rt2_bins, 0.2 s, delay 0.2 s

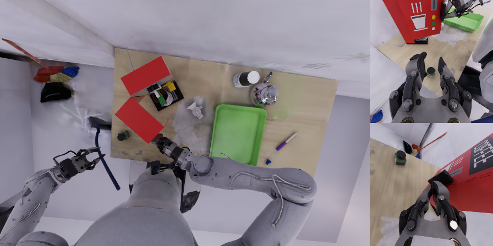R 224 47 207, 33 87 -36, 80 -6 60, 0. L 139 272 221, 53 -79 -30, -83 -56 0, 24. Camera 435 -65 912, -18 -3 -98, 11 -99 1

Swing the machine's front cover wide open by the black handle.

0 121 156 130 129 106 143 255 128 128 128 128 128 128 205
